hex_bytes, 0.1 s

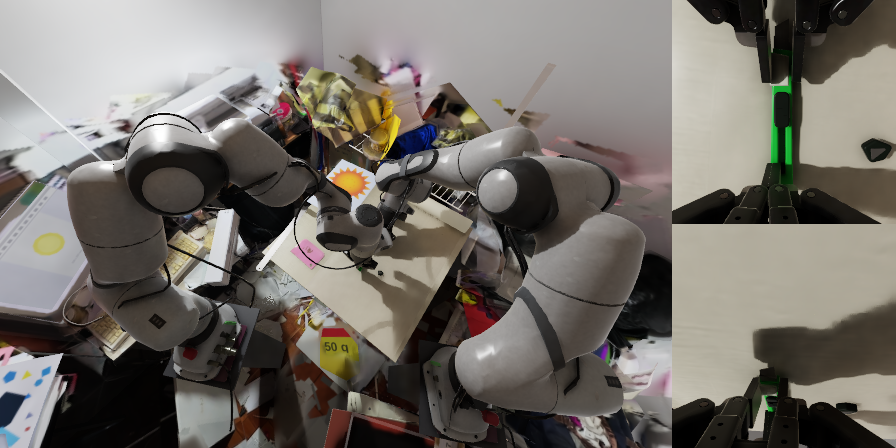R 131 847 409, -38 70 -60, 85 0 -53, 18. L 78 844 335, 1 100 2, 85 0 -52, 0. Camera 864, -1 85 52, 100 1 0

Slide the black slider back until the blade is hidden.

800800800800800800FFF8217FE7FB800800800FFD
